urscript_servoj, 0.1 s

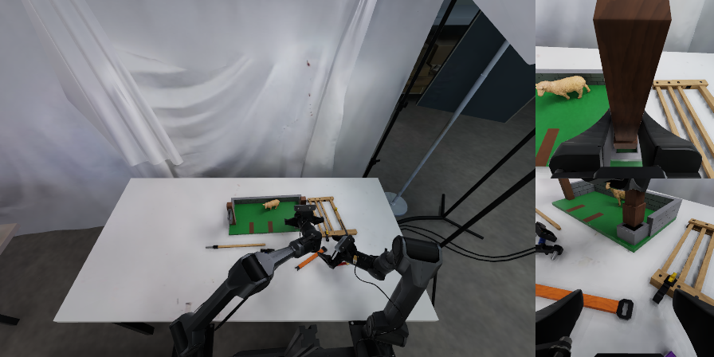R joints -14 113 -23 -61 -57 5, 323 -213 45, 62 60 -51, 70 -72 1, 100. L joints -60 143 -116 68 54 -96, 451 -105 112, 86 4 -51, 4 -100 -1, 24. Camera -99 50 967, 66 -1 -75, -2 -100 -1
servoj([-0.2503, 1.9713, -0.4057, -1.0629, -0.9896, 0.0874]) # right
rq_move(0) # right
servoj([-1.0538, 2.4919, -2.0184, 1.1804, 0.9447, -1.6770]) # left
rq_move(194) # left

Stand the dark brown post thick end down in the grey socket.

servoj([-1.0537, 2.4795, -1.9842, 1.1912, 0.9187, -1.6966]) # left
rq_move(255) # left
